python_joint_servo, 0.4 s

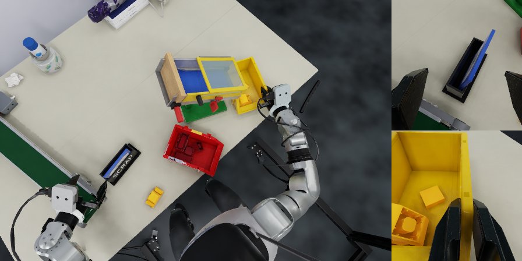R joints 9 -49 -29 13 48 18 12, 279 -435 62, 90 -29 -32, -31 -95 -1, 10. L joints -42 54 6 -10 -17 64 -66, 335 168 166, 56 -64 -53, -74 -67 3, 75. Camera 136 -33 823, 21 -16 -96, -60 -80 0
right.servo_j([0.149, -0.853, -0.504, 0.229, 0.843, 0.321, 0.205])
right.gripper.move(0.010)
left.servo_j([-0.741, 0.942, 0.113, -0.173, -0.299, 1.116, -1.158])
left.gripper.move(0.075)

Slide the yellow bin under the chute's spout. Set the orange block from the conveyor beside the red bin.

right.servo_j([0.149, -0.853, -0.504, 0.230, 0.843, 0.322, 0.205])
right.gripper.move(0.038)
